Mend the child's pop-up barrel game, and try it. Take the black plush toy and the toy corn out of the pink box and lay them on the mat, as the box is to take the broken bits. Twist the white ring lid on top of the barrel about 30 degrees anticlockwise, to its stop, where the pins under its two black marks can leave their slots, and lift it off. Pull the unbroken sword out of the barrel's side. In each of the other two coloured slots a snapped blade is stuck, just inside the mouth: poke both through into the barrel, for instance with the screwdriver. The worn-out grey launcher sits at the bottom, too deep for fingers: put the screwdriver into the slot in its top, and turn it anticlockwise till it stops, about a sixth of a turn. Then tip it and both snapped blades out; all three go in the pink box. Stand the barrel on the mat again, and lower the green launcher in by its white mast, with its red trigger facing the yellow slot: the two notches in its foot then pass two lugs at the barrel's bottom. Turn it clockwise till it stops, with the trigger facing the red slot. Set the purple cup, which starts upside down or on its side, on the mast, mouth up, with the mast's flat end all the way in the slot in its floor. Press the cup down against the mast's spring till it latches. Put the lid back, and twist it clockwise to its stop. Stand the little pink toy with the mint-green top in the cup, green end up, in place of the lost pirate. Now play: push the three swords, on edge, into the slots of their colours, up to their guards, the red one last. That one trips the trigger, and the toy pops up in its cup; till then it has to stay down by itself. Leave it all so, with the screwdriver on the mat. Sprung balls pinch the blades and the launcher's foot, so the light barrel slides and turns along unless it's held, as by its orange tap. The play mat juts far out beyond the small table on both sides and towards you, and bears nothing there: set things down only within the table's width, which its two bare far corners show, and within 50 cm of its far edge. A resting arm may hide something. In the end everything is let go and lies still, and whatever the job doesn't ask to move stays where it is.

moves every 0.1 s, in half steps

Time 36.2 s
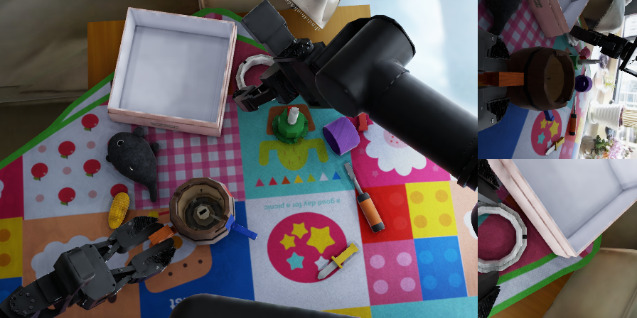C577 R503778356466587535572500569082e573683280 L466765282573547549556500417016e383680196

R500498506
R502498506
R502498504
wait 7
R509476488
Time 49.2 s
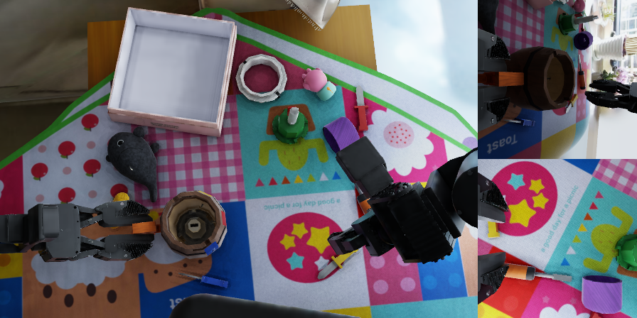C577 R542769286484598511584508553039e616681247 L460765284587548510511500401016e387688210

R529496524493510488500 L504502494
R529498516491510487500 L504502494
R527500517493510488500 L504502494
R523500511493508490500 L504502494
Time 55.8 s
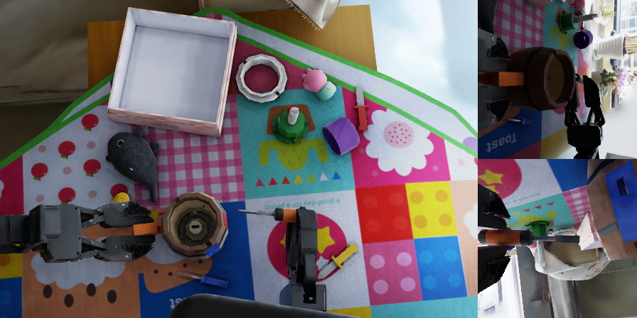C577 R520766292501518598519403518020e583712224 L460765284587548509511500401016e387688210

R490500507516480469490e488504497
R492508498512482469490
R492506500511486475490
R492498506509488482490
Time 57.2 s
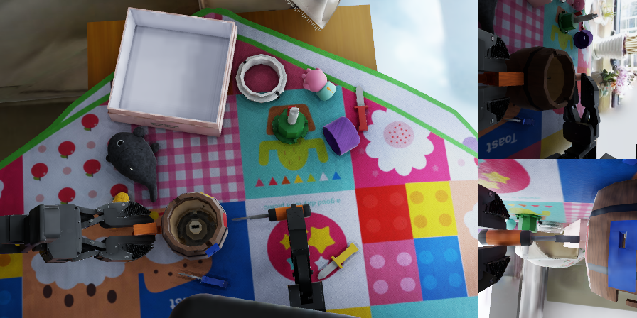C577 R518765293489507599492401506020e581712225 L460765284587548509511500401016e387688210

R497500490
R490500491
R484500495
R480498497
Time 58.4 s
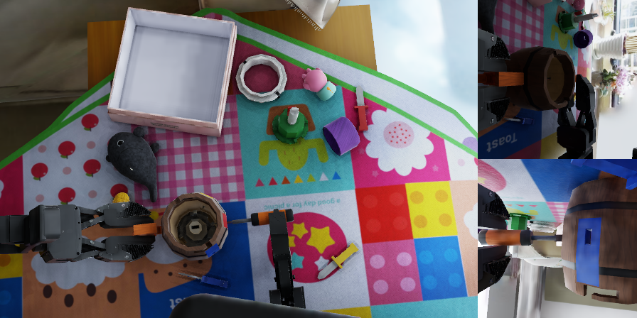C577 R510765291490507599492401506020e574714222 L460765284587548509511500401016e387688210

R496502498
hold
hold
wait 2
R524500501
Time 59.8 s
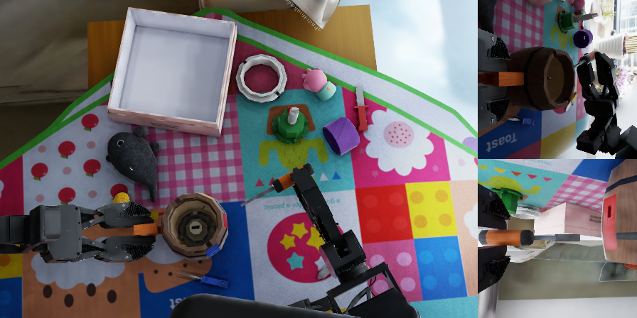C577 R517757308451508587490401503020e603695245 L460765284587548509511500401016e387688210

R473486561502460500490
R467496558502462498490
R465504556504462498490
R457514548502462500490
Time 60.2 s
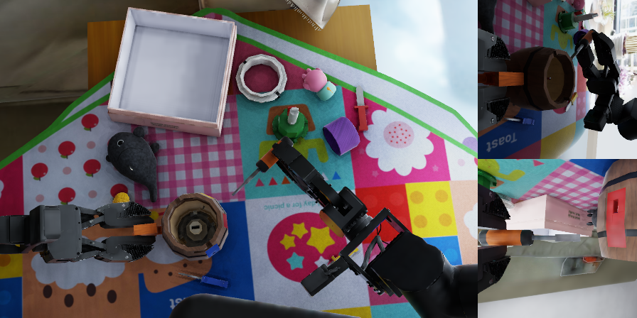C577 R509757317428507569491400500020e605687255 L460765284587548509511500401016e387688210

R456518546502464498490
R472510531502478498490
R477512523504484498490
R469518512502482500490
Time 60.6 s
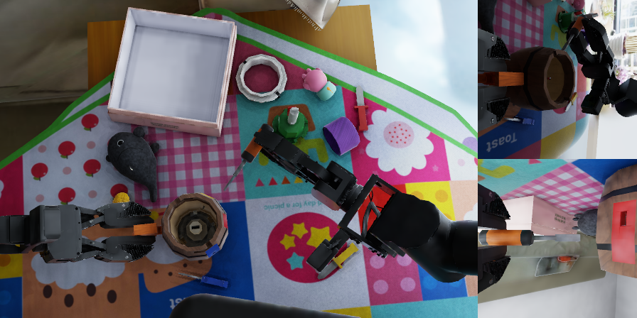C577 R501760322417507556491400498020e600687262 L460765284587548509511500401016e387688210

R467514514502482500490
R479512517502486498490
R487508511502490498490
R490506507500492500490
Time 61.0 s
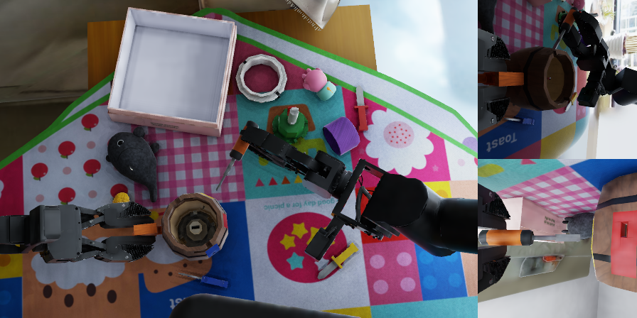C577 R497763324413507548490401497020e595687266 L460765284587548509511500401016e387688210

R488506505500492500490e486508501
R486504505502494500490e486508501
R489504509502496500490
R488506505500494500490
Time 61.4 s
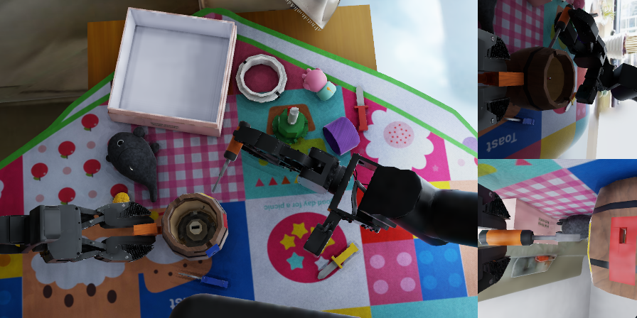C577 R494764324410507543491401496020e592689267 L460765284587548509511500401016e387688210

R490506505500494500490
R494502506
R498500504
hold
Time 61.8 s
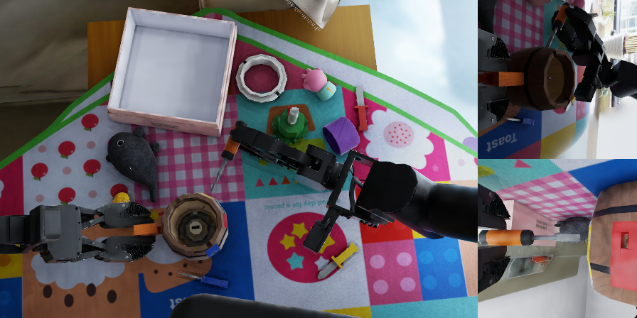C577 R493765324409507541491401496020e589689268 L460765284587548509511500401016e387688210

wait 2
R496498494
R495500486
R493502482498500502490
R495504480
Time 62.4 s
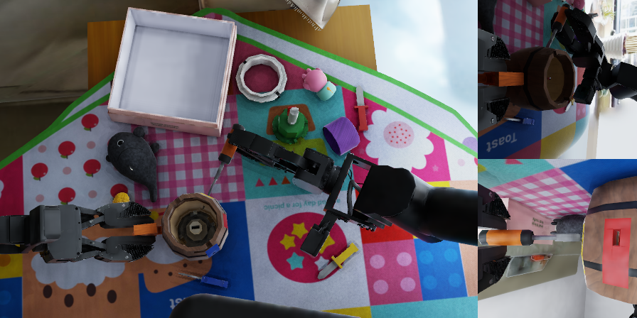C577 R492765322409506541491400496020e590690268 L460765284587548509511500401016e387688210

R493502480
R493502480
R493502482
R489504477
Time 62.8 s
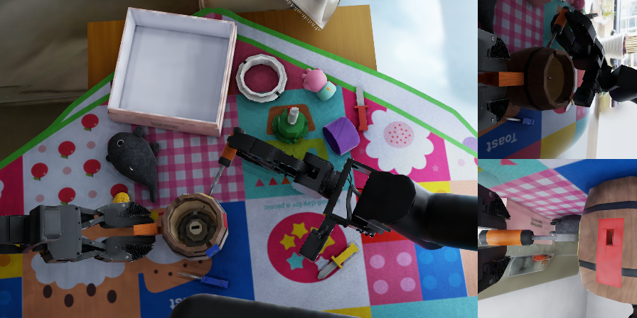C577 R491765321409506542491400496020e591690267 L460765284587548509511500401016e387688210

R487504473
R491504477
R491502479
R495502486
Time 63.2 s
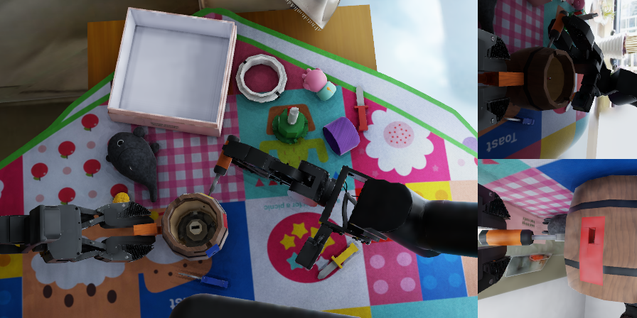C577 R490765318409506541491400496020e591690266 L460765284587548509511500401016e387688210

R498502492
R500502494
R500502494
R500502494
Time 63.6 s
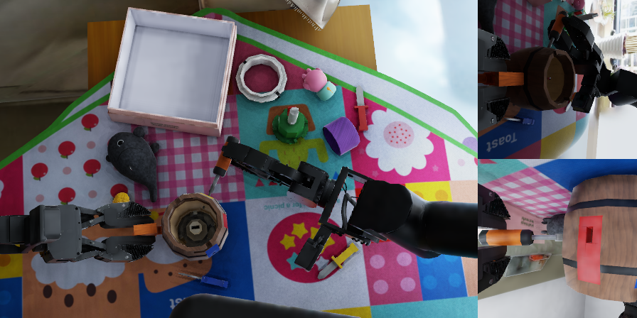C577 R489765317409506541492400496020e591690266 L460765284587548509511500401016e387688210

R500504494
R500504496
hold
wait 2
R509502521
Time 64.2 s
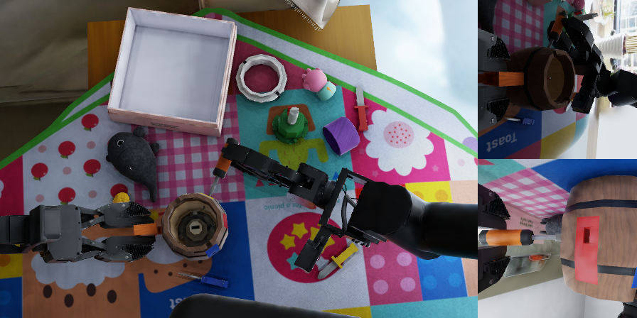C577 R489765317409506541492400497020e591690266 L460765284587548509510500401016e387688210

R518500539
R525490553504502496490
R525482553510504495490
R516460531521508491490
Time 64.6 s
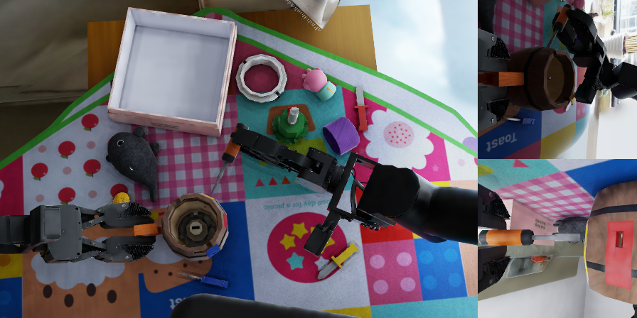C577 R494764324410508542488401493020e592688267 L460765284587548509510500401016e387688210

R508438508531512486490
R498424494533510488490
R495424490533510490490
R497430490531512488490
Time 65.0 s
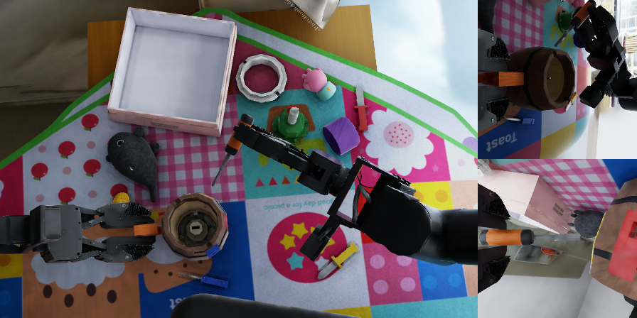C577 R495751323414507551475408471020e600684265 L460765284587548509510500401016e387688210

R497432484529512486490
R495436480529512484490e521496483
R495438478529514484490e513502485
R495444476527516483490
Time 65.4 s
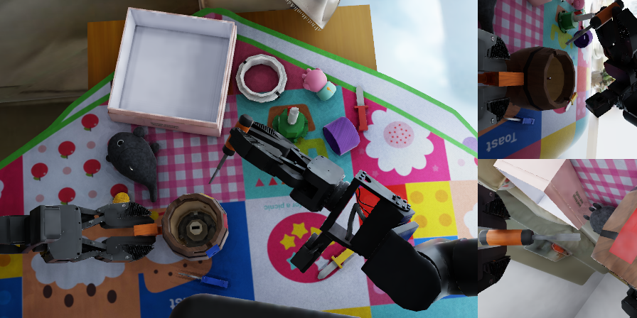C577 R495739319421506560459421455020e604683262 L460765284587548509510500401016e387688210

R494448470527516483490
R490452467525516483490
R488454467525516481490
R486462465525516479490
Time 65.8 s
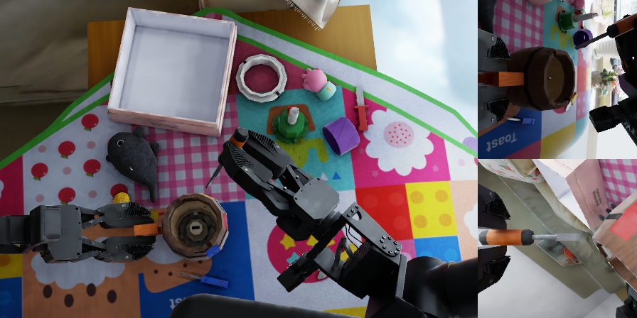C577 R493730311429504570443438446020e601685263 L460765284587548509510500401016e387688210

R482468465523516479490
R480478463521518479490
R476480463521520479490
R472480460519520479490
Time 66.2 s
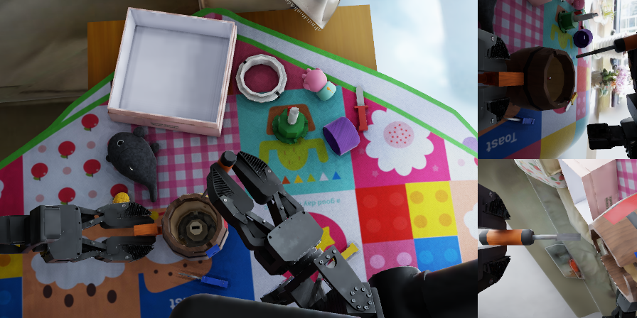C577 R489726302440503580426459446020e596690262 L460765284587548509510500401016e387688210

R472480458519520477490e475534479
R470486460519520477490e469538478
R470496462517522479490
R468502464515522479490
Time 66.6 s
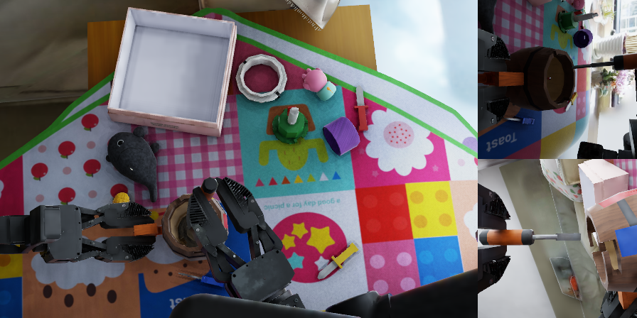C577 R483724294453501588413480454020e588698257 L460765284587548509510500401016e387688210

R468508466513524477490
R473520473511526479490
R475530479509530480490e433552442
R485540489505528484490e446548431
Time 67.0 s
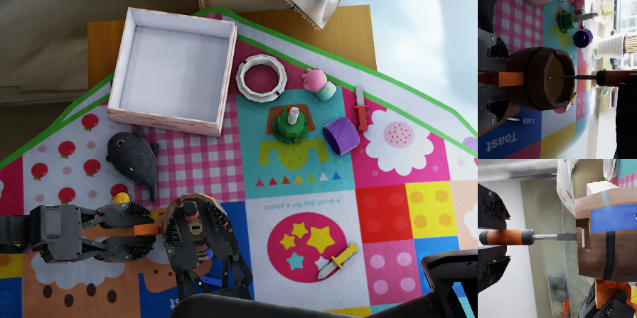C577 R477729287470500596405497470020e575707251 L460765284587548509510500401016e387688210

R494540498500524492490
R500534502500520494490
R496524502502514496490
R498520504502510498490e484516457
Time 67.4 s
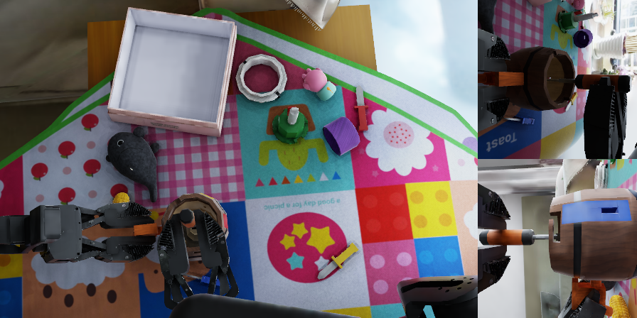C577 R476735287482499598402501482020e568712243 L460765284587548509510500401016e387688210

R502516506500508500490e492514456
R506520504498510500490
R502514506500508500490
R502514506500508500490
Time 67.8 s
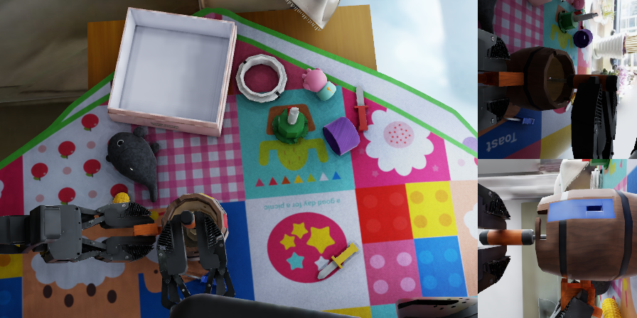C577 R477738287487500599401501487020e565714237 L460765284587548509510500401016e387688210

R502512506500506500490
R500506506e495504484
R502500506e501502486
R504500504
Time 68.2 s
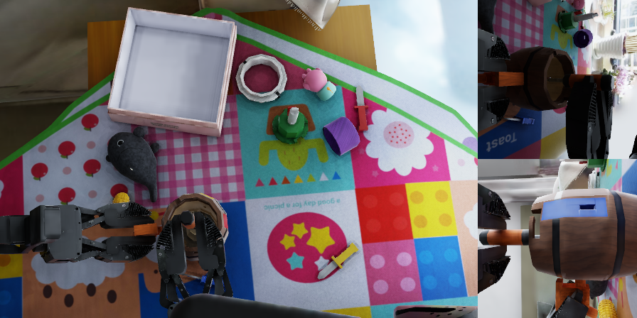C577 R476740287488500599401501488020e564714235 L460765284587548509510500401016e387688210

R502500504
R502498504
R502498506
R500498504
hold
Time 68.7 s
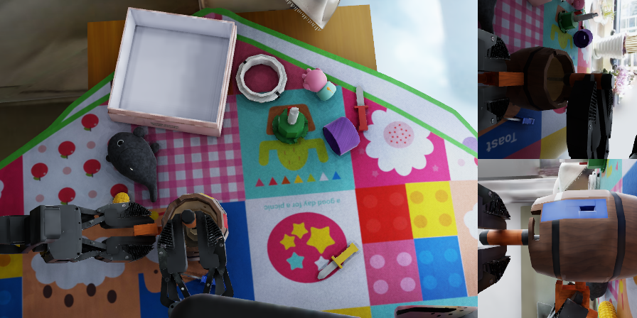C577 R477740287489500599401501489020e564714234 L460765284587548509510500401016e387688210

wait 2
R502506502
R502512502498502502490
R504514500
R502514498
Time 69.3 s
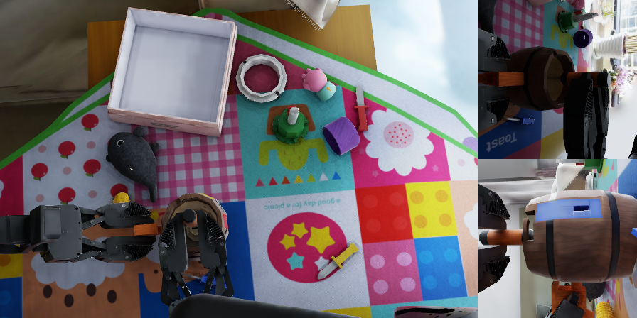C577 R477741288490501599401500490020e564714234 L460765284587548509510500401016e387688210

R502518498
R500518498
R500512498
R500504500
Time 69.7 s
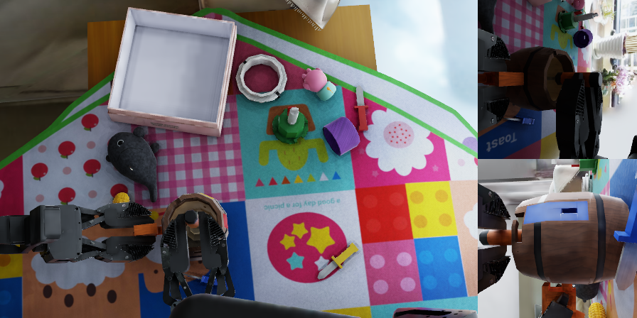C577 R478744288490501599401500490020e563714233 L460765284587548509510500401016e387688210

hold
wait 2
R498500498498486500490
R498500498498474500490
R502500500500468500490
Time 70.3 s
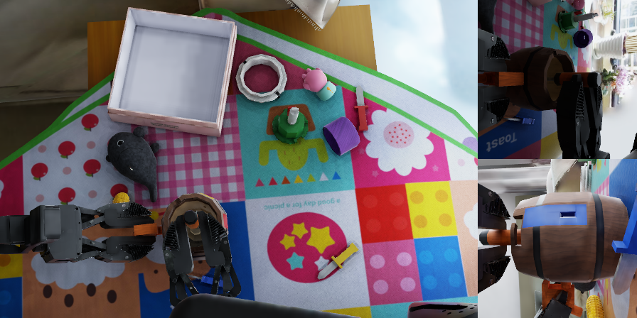C577 R477744287478502597403500478020e570713236 L460765284587548509510500401016e387688210

R498498498500464502490
R498498498500462500490
R500498498502462500490
R500496498502464500490e549466549
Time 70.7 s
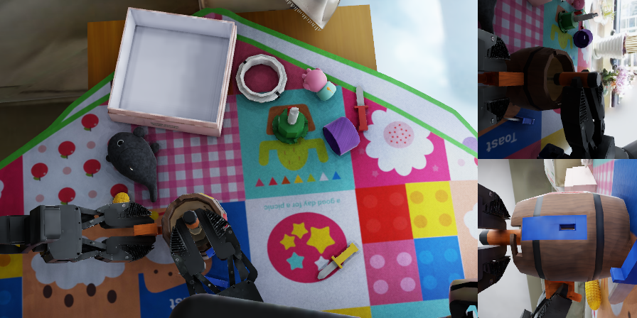C577 R477744287452502588412500452020e582708243 L460765284587548509510500401016e387688210

R500498498500464500490e543464550
R500498498500462500490
R500498498502464500490
R500498500502464500490
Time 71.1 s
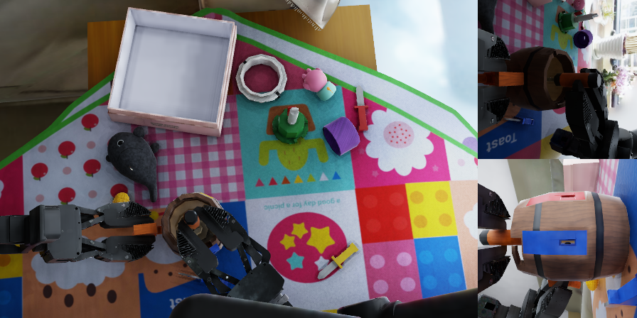C577 R476744287431502572428499431020e590701251 L460765284587548509511500401016e387688210

R500498498500462500490
R500498498502462500490
R500498498502462500490
R500498498502462498490
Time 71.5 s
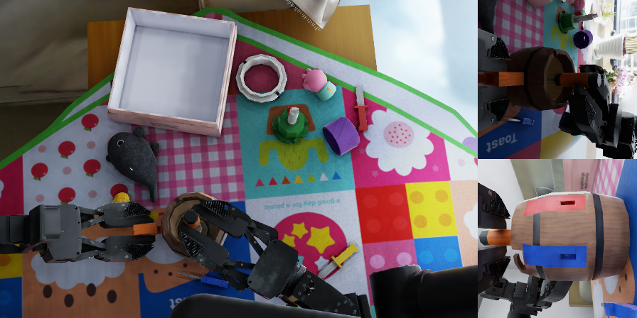C577 R476744287416502554446499416021e595695257 L460765284587548509511500401016e387688210

R500498498502464498490
R500498498502464500490
R502500498502464500490
R502500500502472500490
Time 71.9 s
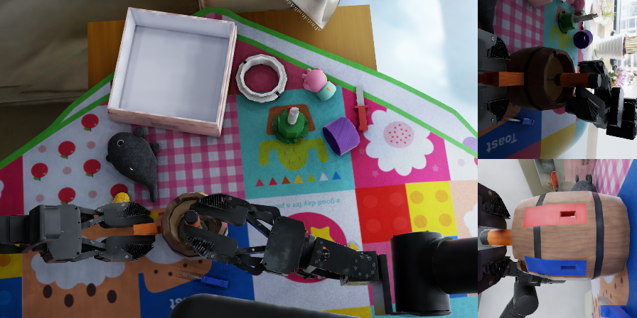C577 R476744286404502528472500404021e596690262 L460765284587548509511500401016e387688210

R500500500502478500490e498494508
R500500500500488500490e502500500
hold
hold
